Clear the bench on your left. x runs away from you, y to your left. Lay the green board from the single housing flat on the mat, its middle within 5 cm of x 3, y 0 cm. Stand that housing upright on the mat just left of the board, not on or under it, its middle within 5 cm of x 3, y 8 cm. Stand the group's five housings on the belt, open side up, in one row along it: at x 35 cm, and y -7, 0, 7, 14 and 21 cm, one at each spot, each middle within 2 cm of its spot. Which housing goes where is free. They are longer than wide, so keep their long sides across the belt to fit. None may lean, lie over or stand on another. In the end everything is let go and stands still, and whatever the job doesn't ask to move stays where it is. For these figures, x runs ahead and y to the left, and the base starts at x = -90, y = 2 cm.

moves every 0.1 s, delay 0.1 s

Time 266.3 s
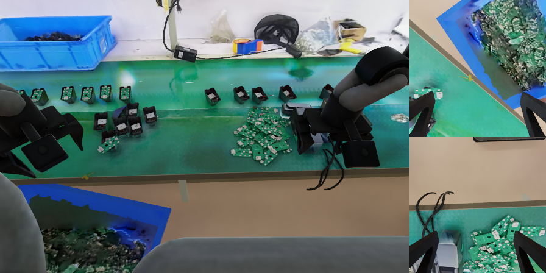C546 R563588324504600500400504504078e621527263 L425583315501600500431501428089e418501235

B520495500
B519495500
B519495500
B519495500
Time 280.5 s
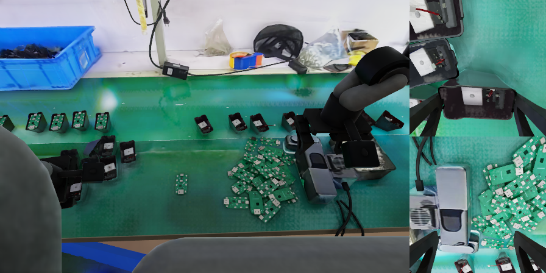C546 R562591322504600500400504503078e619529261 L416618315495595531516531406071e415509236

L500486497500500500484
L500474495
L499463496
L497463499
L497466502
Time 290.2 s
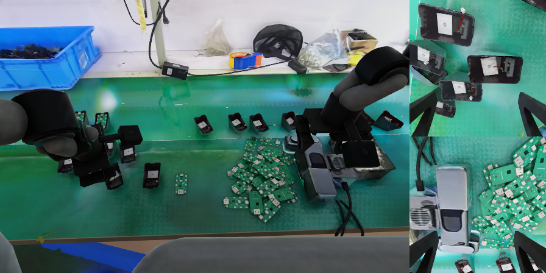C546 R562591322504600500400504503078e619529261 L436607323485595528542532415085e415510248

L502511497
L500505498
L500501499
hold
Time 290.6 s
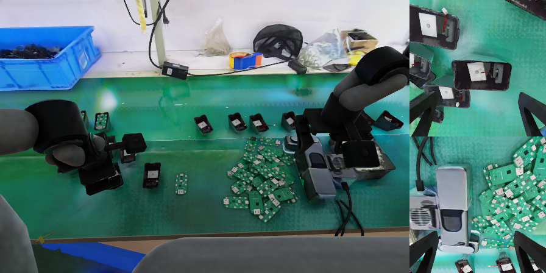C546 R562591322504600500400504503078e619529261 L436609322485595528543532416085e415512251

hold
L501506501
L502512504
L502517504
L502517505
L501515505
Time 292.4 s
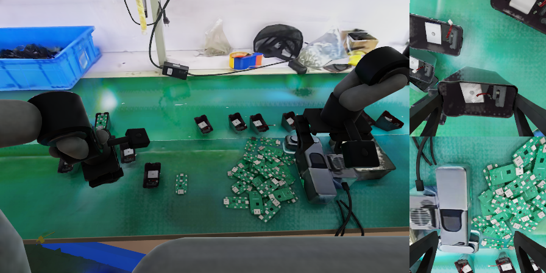C546 R562591322504600500400504503078e619529261 L439604324487595527543530415071e415510250

L498492500
L499497499
L499498498
L499499498
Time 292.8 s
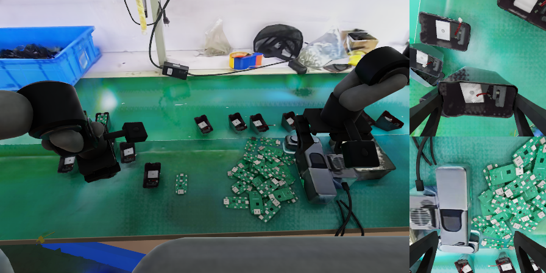C546 R562591322504600500400504503078e619529261 L438603324486595528543531415071e416509248

L498499499
hold
hold
hold
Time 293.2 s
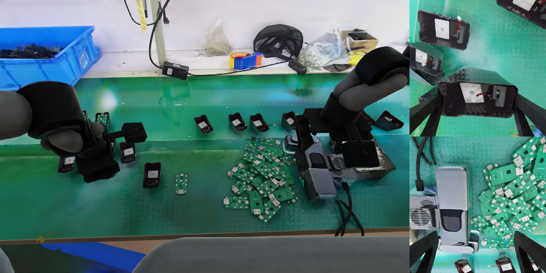C546 R562591322504600500400504503078e619529261 L438603324486595528543531415071e416509250

hold
L507500509500501500490
L514499518500503500490
L527499535500506500490
L535501544499507500490
L543502552500509499490
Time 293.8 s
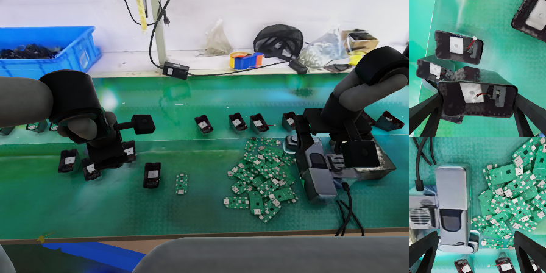C546 R562591322504600500400504503078e619529261 L447601338486595529536532413071e418513262

L547502554499510498490
L546502555499509499490
L546500557500509500490
L548501556500510500490
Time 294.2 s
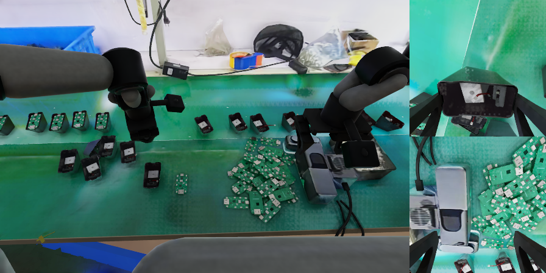C546 R562591322504600500400504503078e619529261 L462602360489595529527531409071e428519282

L549501555500510499490
L551500556501510498490
L551500556500510498490
L551502554500510499490
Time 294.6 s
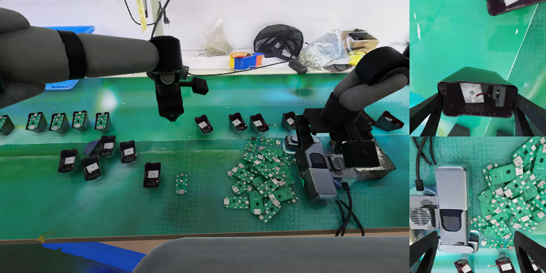C546 R562591322504600500400504503078e619529261 L478602383493595531516532407071e444525297

L551503554500510499490
L551514549500511499490
L547525544499511499490
L536535526498508499490
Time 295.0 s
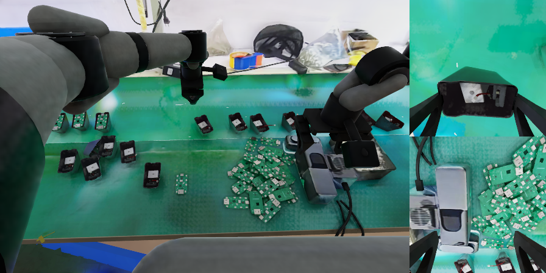C546 R562591322504600500400504503078e619529261 L491605403496594533505533406071e461532306

L526537510498505498490
L517529502499503498490
L508520500
L505509501
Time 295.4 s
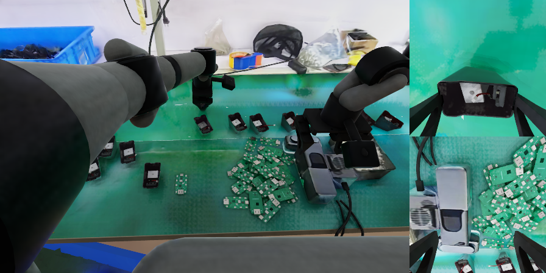C546 R562591322504600500400504503078e619529261 L496618405498595530503530405071e474539309

L505502501
L505499502501501499516
L505499502501501499516
L505499501501501500513
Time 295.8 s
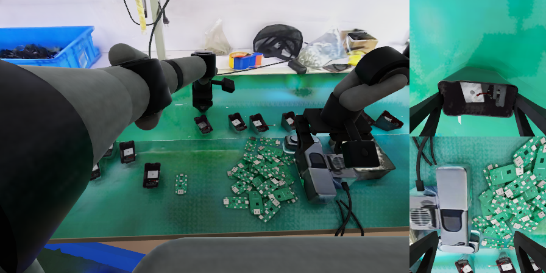C546 R562591322504600500400504503078e619529261 L497618405498595531503531405084e475540309

L505498501
L503499501
hold
hold
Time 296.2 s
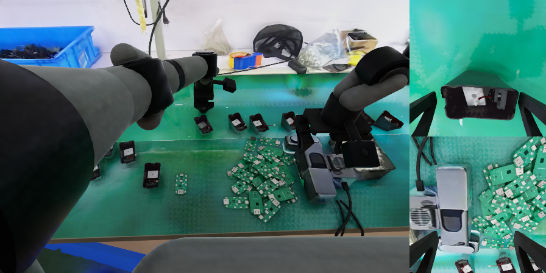C546 R562591322504600500400504503078e619529261 L498618406498595531502531405085e475540309

hold
hold
L500490497
L500481494
L493469485
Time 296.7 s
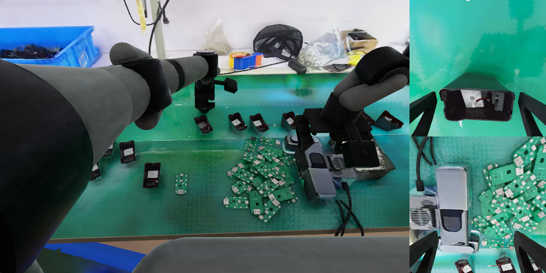C546 R562591322504600500400504503078e619529261 L501614403500595531499531405085e469536307

L478463477500497500500
L459475466500494500500
L448488459501492501500
L443498454500492501500
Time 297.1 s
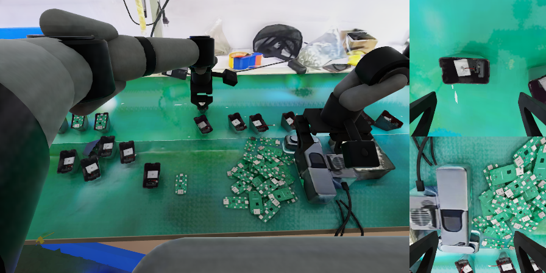C546 R562591322504600500400504503078e619529261 L490605389499595533504533406085e451528301

L444500452499493501500
L446498453499493501500
L449495454500492500500
L449496452499492500500
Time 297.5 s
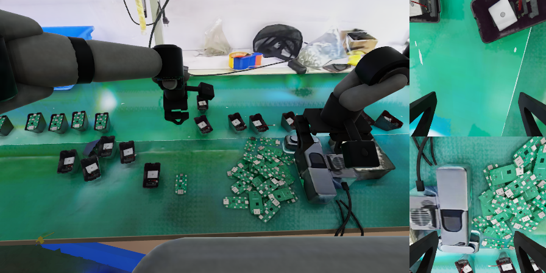C546 R562591322504600500400504503078e619529261 L474605373497595533510533406085e435522290

L448498450499493501500
L449497451499493501500
L451497451499492500500
L455499456500493500500
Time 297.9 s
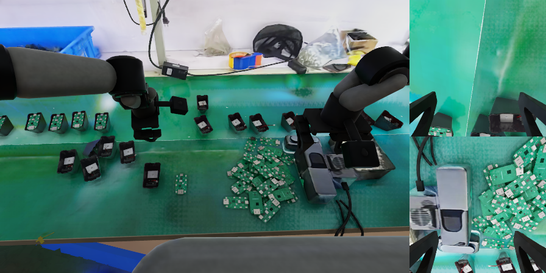C546 R562591322504600500400504503078e619529261 L455605354493595531518532407085e423515274

L460502461500494499500
L474508476499496499500
L484513489
L495510496
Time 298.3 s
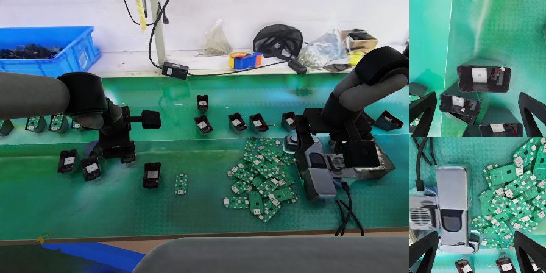C546 R561591322504600500400504503078e619529261 L443607344492595531523532408085e418512263

L497506496
L498501498
L498500499
L498501498
L498501498
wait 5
L498506501
L497513503
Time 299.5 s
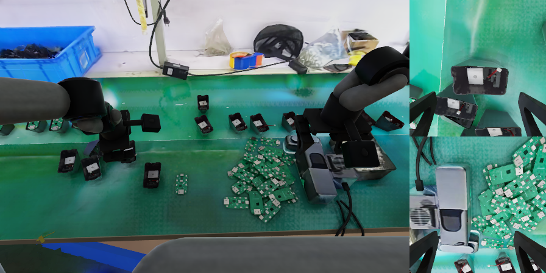C546 R562591322504600500400504503078e619529261 L443610343493595530524531408085e418514264

L496517504500500501500
L500516505
L502514506
L501513505
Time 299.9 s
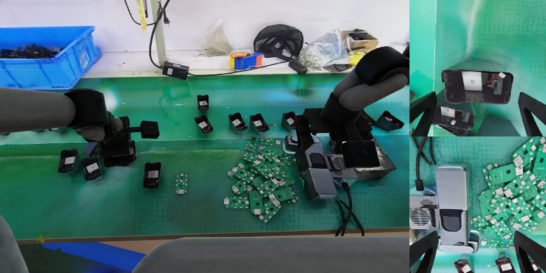C546 R562591322504600500400504503078e619529261 L440618344491595529523531408085e418517267

L502507504501501500470
L503500505501500500470
L504499502500500499482
L503499501500500499484
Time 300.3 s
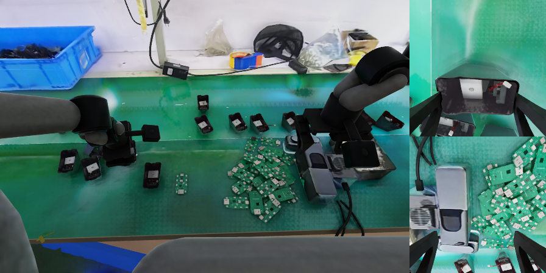C546 R562591322504600500400504503078e619529261 L440619345491595531523532408071e418518268

L503492499500500499485
L503485497500500499485
L503473496
L500462497
L499462499
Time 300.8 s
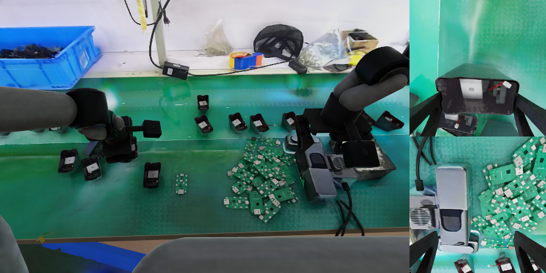C546 R562591322504600500400504503078e619529261 L443611345493595532521532408071e418515265

L498467499
L498481498
L499491499
L499497498
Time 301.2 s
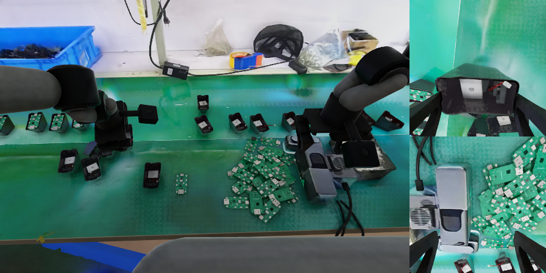C546 R562591322504600500400504503078e619529261 L442602345492594533521533408071e418511261

L500498498
L500499498
L500499497
L500499498
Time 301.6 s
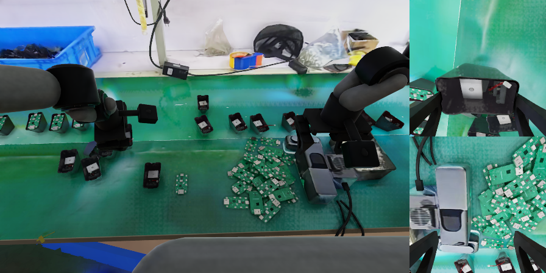C546 R562591322504600500400504503078e619529261 L442602345492594532522533408071e418510261

hold
hold
hold
L505499509
L511499518499502500490
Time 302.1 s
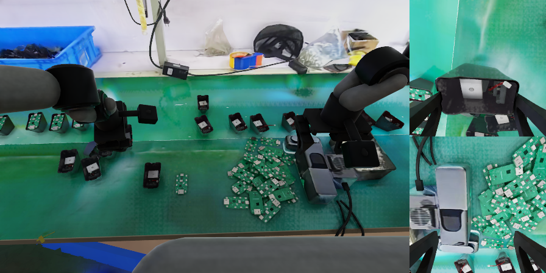C546 R562591322504600500400504503078e619529261 L442602346492595531523532408071e420511265

L523499536500504500490
L532499548500506500490
L539500555500507500490
L541501558501508500490
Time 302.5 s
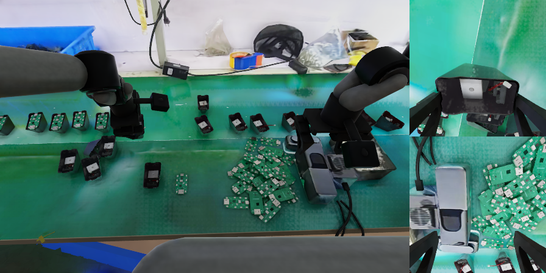C546 R562591322504600500400504503078e619529261 L451602361494595530519531407071e425515276

L543501559501508500490
L543502558500508500490
L545503558500508500490
L545504558500508499490
